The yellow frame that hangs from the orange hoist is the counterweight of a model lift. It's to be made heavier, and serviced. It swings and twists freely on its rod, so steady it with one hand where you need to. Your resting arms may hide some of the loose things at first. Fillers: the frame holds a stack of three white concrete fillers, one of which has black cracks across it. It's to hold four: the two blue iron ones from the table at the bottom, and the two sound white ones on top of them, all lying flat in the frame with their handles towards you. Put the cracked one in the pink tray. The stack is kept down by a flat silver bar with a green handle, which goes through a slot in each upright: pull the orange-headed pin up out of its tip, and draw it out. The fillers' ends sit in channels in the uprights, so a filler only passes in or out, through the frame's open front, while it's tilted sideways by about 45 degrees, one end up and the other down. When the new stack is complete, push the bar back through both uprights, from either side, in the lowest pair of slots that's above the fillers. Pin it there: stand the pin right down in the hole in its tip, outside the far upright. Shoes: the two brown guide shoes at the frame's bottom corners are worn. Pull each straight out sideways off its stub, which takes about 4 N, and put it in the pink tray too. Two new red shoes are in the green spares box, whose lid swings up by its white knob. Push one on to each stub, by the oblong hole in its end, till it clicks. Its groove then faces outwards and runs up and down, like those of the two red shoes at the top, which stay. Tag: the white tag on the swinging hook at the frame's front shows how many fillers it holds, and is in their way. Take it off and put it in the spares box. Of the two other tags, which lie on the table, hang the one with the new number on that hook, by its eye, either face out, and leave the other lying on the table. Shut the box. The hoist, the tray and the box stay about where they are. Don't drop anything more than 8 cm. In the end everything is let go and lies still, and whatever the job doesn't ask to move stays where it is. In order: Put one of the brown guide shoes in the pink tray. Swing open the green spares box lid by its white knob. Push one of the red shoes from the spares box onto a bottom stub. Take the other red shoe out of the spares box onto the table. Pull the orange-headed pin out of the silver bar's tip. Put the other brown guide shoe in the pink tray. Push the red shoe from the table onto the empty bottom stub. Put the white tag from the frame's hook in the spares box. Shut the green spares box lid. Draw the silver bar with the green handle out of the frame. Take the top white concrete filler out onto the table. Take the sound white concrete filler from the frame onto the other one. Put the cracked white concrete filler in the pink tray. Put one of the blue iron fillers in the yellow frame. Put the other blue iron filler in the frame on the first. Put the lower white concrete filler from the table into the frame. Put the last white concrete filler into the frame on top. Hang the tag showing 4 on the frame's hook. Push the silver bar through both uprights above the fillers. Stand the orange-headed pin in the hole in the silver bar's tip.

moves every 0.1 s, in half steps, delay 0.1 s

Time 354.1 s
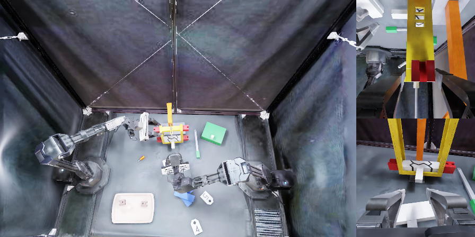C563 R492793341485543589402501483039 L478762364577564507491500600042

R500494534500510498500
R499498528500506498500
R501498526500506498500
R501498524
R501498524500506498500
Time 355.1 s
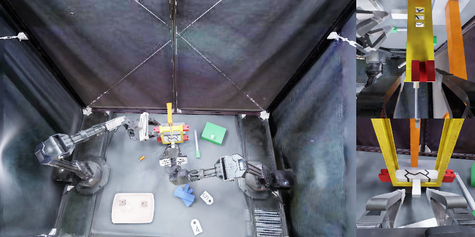C563 R492792350493544590400502491039 L478762364577564507491500600042

R499496506
R501498506
R501498506
R501498506
R501498506
R501498506
R501498506
R499498506
R498498502
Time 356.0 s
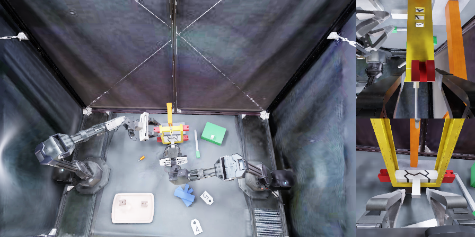C563 R492792350494544590400503491039 L478762364577564507491500600042

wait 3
R500500502
R500502502
R500512514
R501520524500498502500
R501520526
R505518524
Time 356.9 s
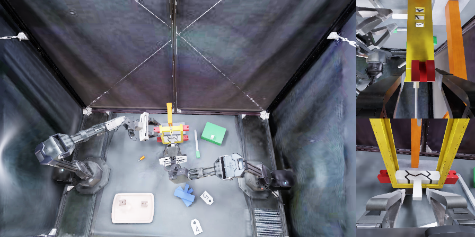C563 R491793352492544589400502491039 L478762364577564507491500600042

R506516519
R504516518
R505512511
R506510513
R502510514
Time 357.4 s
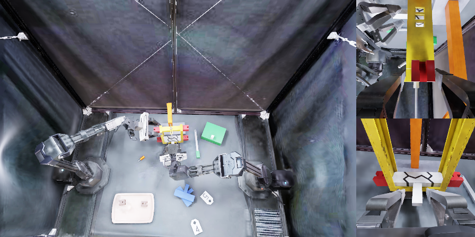C563 R491796356492544589401502490039 L478762364577564507491500600042

R504510514
R503506510
R503500506500504500500
hold
hold
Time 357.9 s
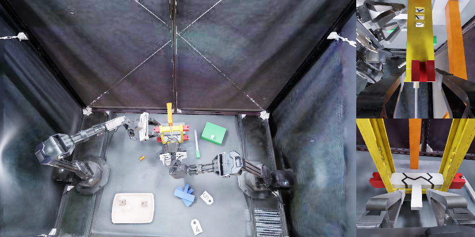C563 R491797358493544589400502491039 L478762364577564507491500600042

hold
hold
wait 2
R500500498500500500461
R502500500500500500461
R500500500500500500475
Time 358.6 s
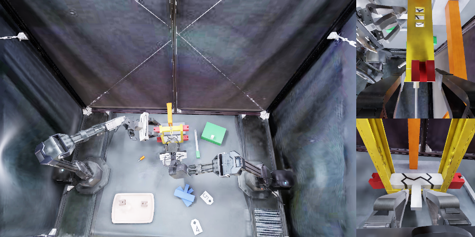C563 R491797358494544590400502492021 L478762364577564507491500600042

R500500500500500500483
R500500500500500500483
R500500500500500500483
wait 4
R502494498
R504490498498500504490
R504482496499500506490
R502476496499498508490
R500472496499498512490
R496470498500496516490
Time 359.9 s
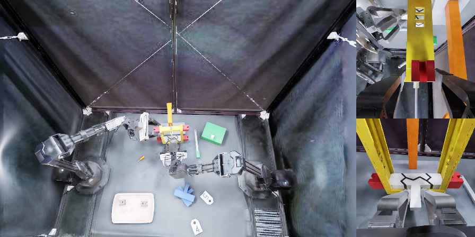C563 R492796358493545589400501492018 L478762364577564507491500600042

R496470500500496516490
R500472500500498516490
R500472500500498516490
R500474500500498516490
R500476500500498516490
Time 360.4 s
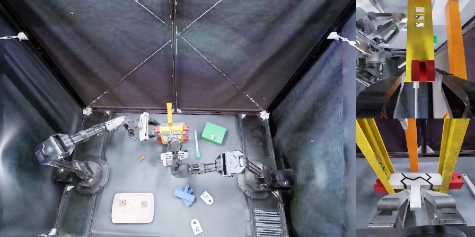C563 R491793358488544589401491491018 L478762364577564507491500600042

R502476498500498516490
R500474500500498516490
R500476500500498514490
R500476500500500514490
R502476498500500514490
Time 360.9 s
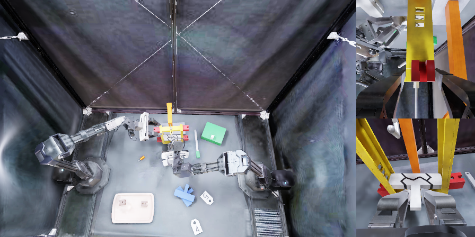C563 R491792358484544588402480492018 L478762364577564507491500600042

R502476500502498516490
R502478500500498516490
R500478498500498514490
R502480498500498514490
R502478500500498516490
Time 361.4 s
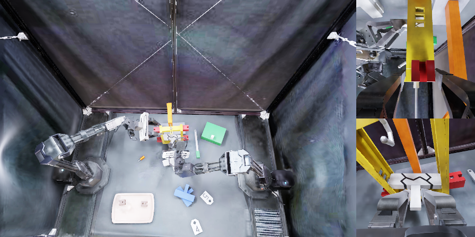C563 R492790358480543588405471492018 L478762364577564507491500600042

R500478500500498516490
R500478498500498514490
R502480500502498514490
R504480500500498514490
R502482500500498514490
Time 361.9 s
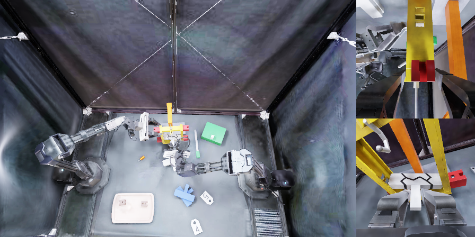C563 R492789358476541588408462492018 L478762364577564507491500600042

R502482498500498514490
R502482498500498514490
R504482500501498510490
R502484500
R502486500
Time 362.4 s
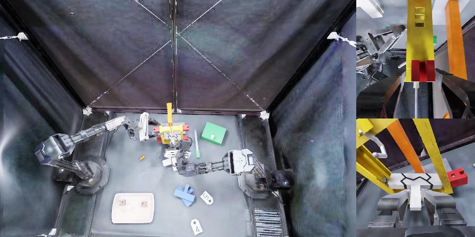C563 R492788358473540588411455493018 L478762364577564507491500600042

R502486500
R502486498
R502488498
R502492498
R500494498
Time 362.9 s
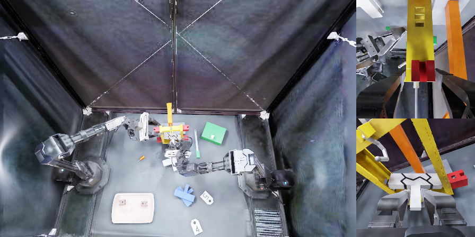C563 R492787358472539588411454492018 L478762364577564507491500600042

R500494498
R500496498
R500496498
hold
R500496498
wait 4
R500498500498500504490
R500498498499500508490
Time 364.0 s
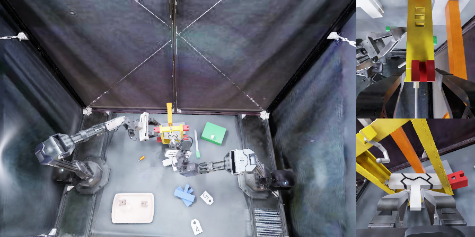C563 R492786358472539588412454492018 L478762364577564507491500600042

R500494500499500510490
R500496500499500512490
R500496498499498512490
R500498500499498510490
R500496500499500510490
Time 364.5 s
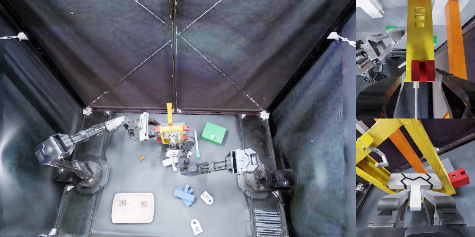C563 R492785358468537587416446492018 L478762364577564507491500600042

R500496500499500512490
R502498500499500512490
R500496500499500512490
R500498500499500510490
R502498502499500510490
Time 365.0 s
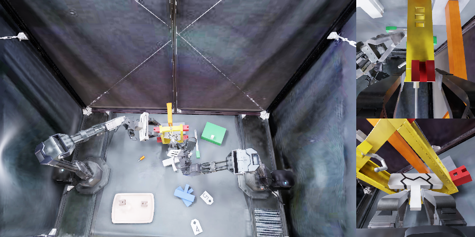C563 R492784358465535587422438493018 L478762364577564507491500600042

R502496502499500510490
R500496502499500510490
R502500502499500510490
R500498502499500512490
R502498504499500512490
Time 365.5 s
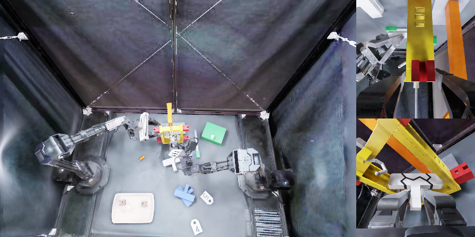C563 R492783357461532586429430493018 L478762364577564507491500600042

R502498504501500510490
R504500485501500506490
R506502465
R504502449
R502506445
